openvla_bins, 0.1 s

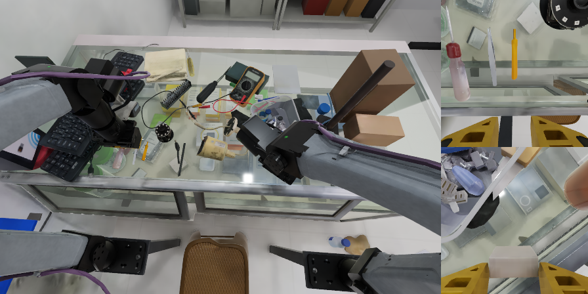R 171 44 542, 31 10 94, 76 57 -31, 34. L -254 -8 534, 1 39 92, 100 4 -3, 20. Camera 585, -2 -42 -91

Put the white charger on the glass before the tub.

128 131 134 128 128 128 84 128 128 128 128 128 128 58
